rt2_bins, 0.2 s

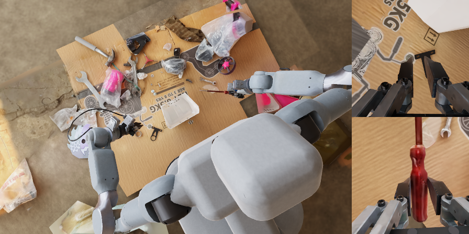R 210 -292 111, 12 14 -98, 85 -52 3, 23. L 296 240 135, -4 -57 -82, -86 -39 32, 16. Camera 145 114 1444, 7 -5 -100, -48 -87 1

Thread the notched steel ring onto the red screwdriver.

0 128 128 128 128 128 128 255 128 128 128 128 128 128 217
